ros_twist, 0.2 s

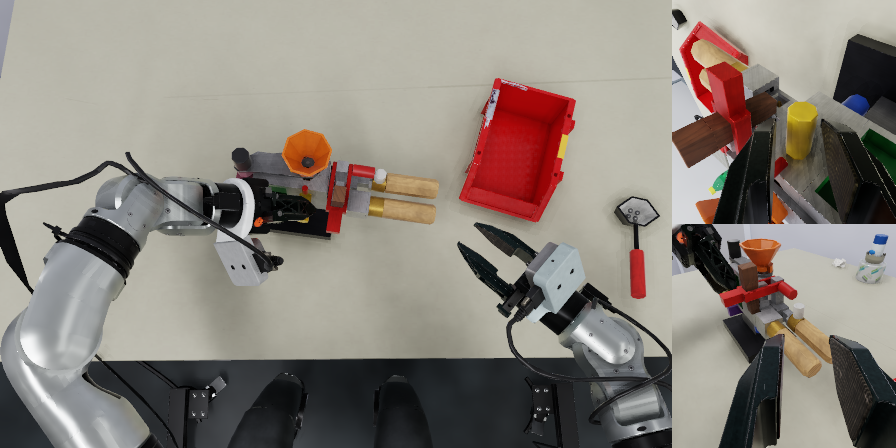R 302 -147 186, 61 78 -11, 79 -62 0, 26. L 336 54 129, 21 -68 -70, 5 72 -69, 26. Camera 137 -6 823, 26 2 -97, 8 -100 0

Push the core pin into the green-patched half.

right_twist: {linear: {x: 0.000, y: 0.000, z: 0.000}, angular: {x: 0.00, y: 0.00, z: 0.00}}
right_gripper: {position: 0.026}
left_twist: {linear: {x: -0.002, y: 0.000, z: 0.001}, angular: {x: 0.00, y: 0.00, z: 0.00}}
left_gripper: {position: 0.026}
